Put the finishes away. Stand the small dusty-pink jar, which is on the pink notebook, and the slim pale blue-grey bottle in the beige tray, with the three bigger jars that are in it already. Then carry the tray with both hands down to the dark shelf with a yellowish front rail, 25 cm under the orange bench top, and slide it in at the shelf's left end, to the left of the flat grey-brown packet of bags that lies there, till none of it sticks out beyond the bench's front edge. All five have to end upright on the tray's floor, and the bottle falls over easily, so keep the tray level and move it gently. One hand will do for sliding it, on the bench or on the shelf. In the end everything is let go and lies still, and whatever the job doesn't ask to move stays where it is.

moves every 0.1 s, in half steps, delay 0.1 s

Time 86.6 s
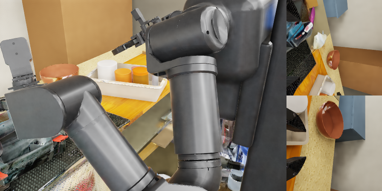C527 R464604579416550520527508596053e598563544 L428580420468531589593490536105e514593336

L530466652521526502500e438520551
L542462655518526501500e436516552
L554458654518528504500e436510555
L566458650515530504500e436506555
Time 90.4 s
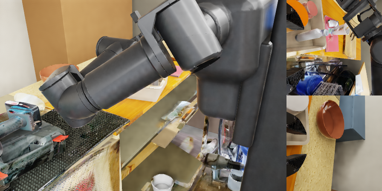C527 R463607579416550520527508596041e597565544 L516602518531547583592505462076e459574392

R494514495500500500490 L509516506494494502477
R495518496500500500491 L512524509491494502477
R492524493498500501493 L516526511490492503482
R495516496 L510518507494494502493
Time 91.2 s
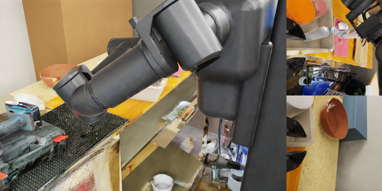C527 R461614578416550520528507596028e595569542 L518610522521556580596505471035e464577401

R495514496 L509520506496498501493
R496518498 L505526506497498500494
R495524496 L505532506497500500495e502500506
R496518495 L504520502e496494505
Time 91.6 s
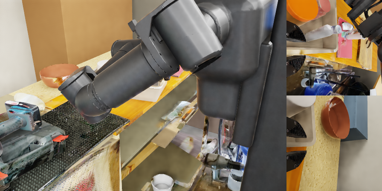C527 R460617578416550521528507596027e594570542 L519614523519558579596505473028e466579404

R496514495 L502518503
R496512498 L502520503
R496516498 L502524503
R496514498 L504522502
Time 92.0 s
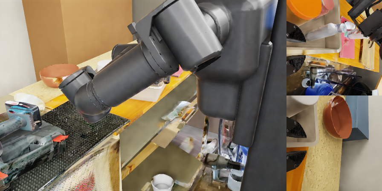C527 R459620578416550520528507596027e593572541 L519618524519558579596506473027e466578404

R498508497 L504514502
R498508497 L504514502
R498512497 L504514502
R496514495 L506516501
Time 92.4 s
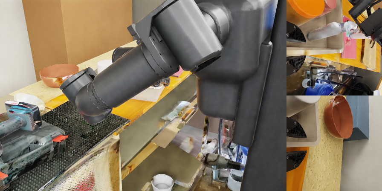C527 R459622578416550521528507596027e592573540 L519621525519558579596506473027e467579404

R496510495 L506512501
R498506497498498501473 L506506501499500498473
R499502498500498500473 L504502499499500498473
R500502500500500500482 L503500500500500500482
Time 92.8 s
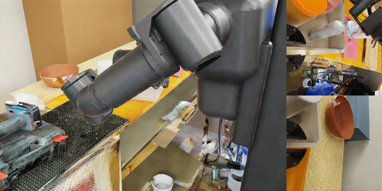C527 R458623578415550520527508596008e592573540 L519623525519559579596505473007e467580404

R500502500500500500493 L503500500500500500494
R500502500500500500493 L503500500500500500493
R500502500500500500493 L502500499500500500494
R500494500 L502492499
R500486500 L502486499
R500478500 L503476500
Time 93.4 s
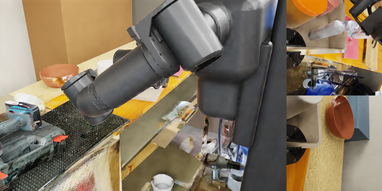C527 R458623578416550520527508596008e592573540 L519623525518559579596506473007e467580404

R498470501 L502470503e489482508
R497464502 L499468506e489480508
R492458503 L498468507
R488460504 L495476506
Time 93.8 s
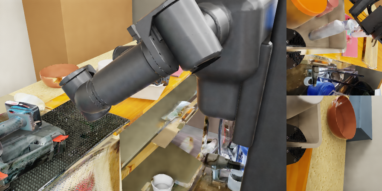C527 R460623577417553519527508596008e593572541 L520620524520560577596504472007e466578405

R488464504502500506493 L493482508
R488468504502500506493 L493484508
R488468504502500506493 L493486508
R488468504502500506493 L493486508
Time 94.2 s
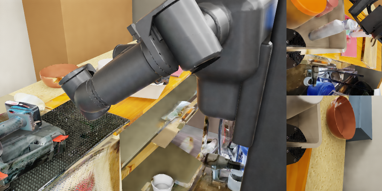C527 R460622577417553520528508596008e593571541 L520619524520560578596505472006e466577405

R488470504502498506493 L493488508
R492478503 L496492505
R494486502 L497496502
R496492501
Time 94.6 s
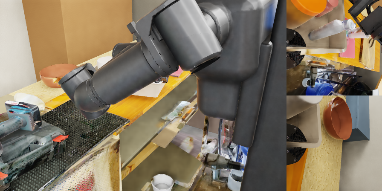C527 R459619578416551520527508596008e593571541 L520617525519559579596505473006e466577405

R497494500
R497496500
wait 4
R507500500500504500493 L501502492499504498494
R515500497500508500493 L504502482499506498494
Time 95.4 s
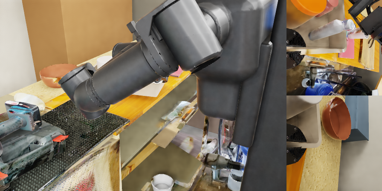C527 R459618578416550520527508596008e593571541 L520617525519559579596505473007e465577405

R524502492500510500493 L505504474500510500494
R528504491500510500493 L507506470500512500494
R530508490499510498493 L509506468498512501494
R521508492499506498493 L509504478498508501494
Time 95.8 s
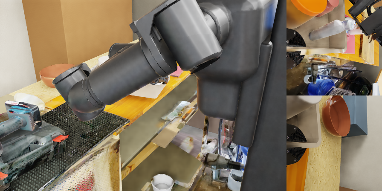C527 R463618577417550526534508594009e597571541 L520617520524558577594505467007e463575401

R521506492500506500492 L507504480500508500494
R527506493500510500492 L507504472499510498494
R533508491499510498492 L509504468499512498494
R533506491499510498492 L510504470500512500494
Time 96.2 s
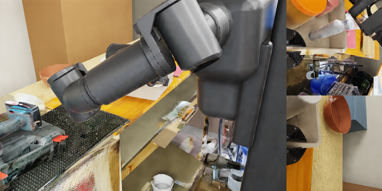C527 R467618576419550531539508592009e601570540 L521617516529558576592505461007e460574398

R533506491502510499492 L510504470498512501494
R526508491500508497492 L508506477498508501494
R526508491500508497492 L508506477500508500494
R528506491500510500492 L508504474499510498494
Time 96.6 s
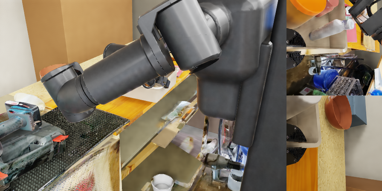C527 R472618575421550536545508589009e606569539 L522617511534558574589506455007e458572394

R533508491499510498492 L509504471497512500494
R534508489500510497492 L510504473498512501494
R533504491502510499492 L510504473500510500494
R523508491 L509504481499506498494
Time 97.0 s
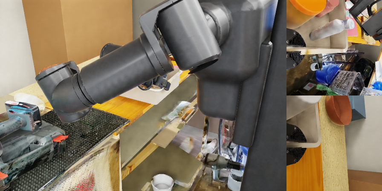C527 R478618573424550542552508585009e610567538 L522618506539559571586506449006e457570390

R522510493499506498492 L509502481499508498494
R527506493500508497492 L507502480500510500494
R532506489500508497491 L509502476500510500494
R534508489500508497491 L511502474500510500494
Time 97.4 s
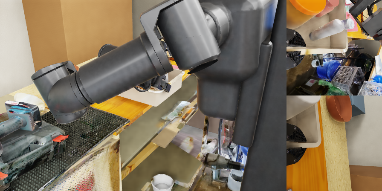C527 R482618572426550545556508582010e613566537 L523618503543559569583506444006e455569387

R534508489500510497491 L511502474499510498494
R528510491500508497491 L510502480499508498494
R526508491499506498491 L509502481500508500494
R530506490502508499491 L509502478500510500494
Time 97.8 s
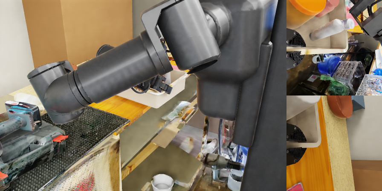C527 R487618570429550549561509579010e616564536 L524618499547559566580505440006e454567385

R533508488500510497491 L509502476497510500494
R535510487500508497491 L511502474497510500494
R533508488500508497491 L511502477500510500494
R527508493500506497491 L509502481500508500494
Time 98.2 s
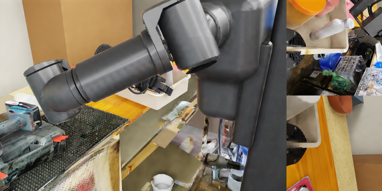C527 R493618568432550554566509575010e619563534 L525618495550559563576505435006e454565383

R526508491500506497491 L509502481499508498494
R530506490502508499491 L507502480499510498494
R533506488502510499491 L511502477499510498494
R535508487500508497491 L511502477500510500494
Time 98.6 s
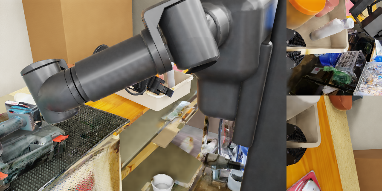C527 R497618567435550558570509571010e622563533 L526618492554559560572505431006e453564380

R535508487500508497491 L511502477500510500494
R523508491500506497491 L508502484499506498494
R523508491500506497491 L508502484497506500494
R529506489500508497491 L509502481499508498494
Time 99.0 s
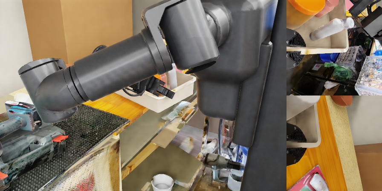C527 R502618565438550561574509567010e625563530 L527618488557559557568506427006e452563378

R534506485500508497491 L509502478500510500494
R534506485500508497491 L511502477500510500494
R534506485500508497491 L509502478499510498494
R526508488500506497491 L509502481499508498495
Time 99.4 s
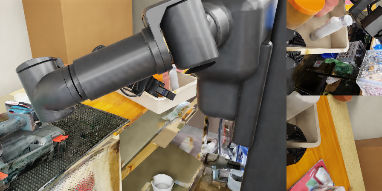C527 R507618563442550564577508563010e628563528 L527617485560559554564506423006e452562377

R526506488502506499491 L507502482497506500495
R530504487502508499491 L509502481497508500495
R534506485500508497491 L509502478499510498495
R534506485500508497491 L509502478499510498495
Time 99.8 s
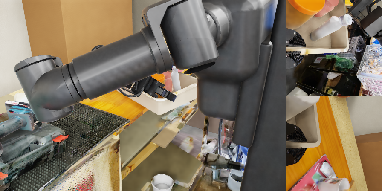C527 R512618561445550567580508559010e630563525 L528617482563559551560506420006e452561376

R532506486500508497491 L507504480499508498495
R526506488500506497491 L507504482497506500495
R528504487500506497491 L507504482497508500495
R531502485502508499491 L509502481498508501495
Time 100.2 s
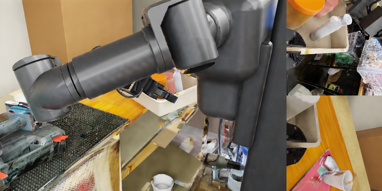C527 R518618559449550570583508554011e633564521 L529617479566559547555506416006e451560374

R533504483502508499491 L507504480499508498495
R533508483499508498491 L509504478499510498495
R534510482498508497491 L509504478497510500495
R525506487500506497490 L508504484497506500495
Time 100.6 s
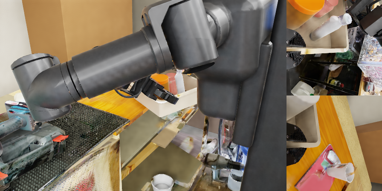C527 R522618557453550573586509550011e636564518 L530617477568559544550506414006e451559373

R525504487500504497490 L508504484497506500495
R528504484500506497490 L509504481499508498495
R531504482500508497490 L507504480499508498495
R533506481500508497490 L507504480497508500495
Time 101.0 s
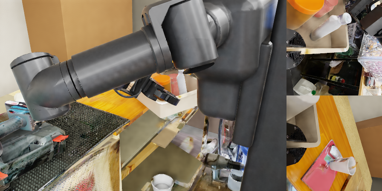C527 R527617555456550575588509546011e638564515 L531617474570559541547507412006e451559373

R534508482500508497490 L510504480497508500495
R528506484500506497490 L510504483497508500495
R528506484500506497490 L510502483496508498495
R533506483500506497490 L510502483498508497495
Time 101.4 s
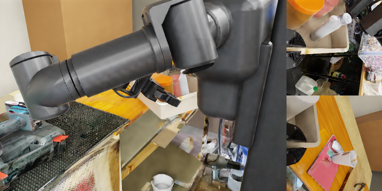C527 R531617552460549577590509542011e640564511 L531617472571559538542506410006e451558373

R534506482499508496490 L511504482499508498495
R536506481499508496490 L510504480497508500495
R533504481499506498490e519498461 L510504480497508500495
R527506483499506498490e517500463 L510504483497508500495
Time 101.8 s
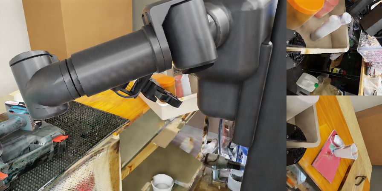C527 R537617550464550579593509537011e643563507 L532617470573559534538507408006e451558373

R528506484500506497490 L511504484497508500495
R530504483500506497490 L511504484497508500495
R534504482499506496490 L514502482498508497495
R536504481499506496490 L513502483498508497495
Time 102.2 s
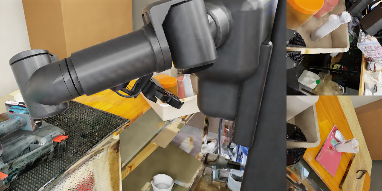C527 R542617548467550580594509533011e645563501 L534617468575559531534507406006e451557373

R533504481500508497490e516494458 L511504482497508500495
R524506485500506497490e511500462 L509506486497506500495
R524506485499504496490 L512504486497506500495
R530504483500504497490 L514504485497508500495
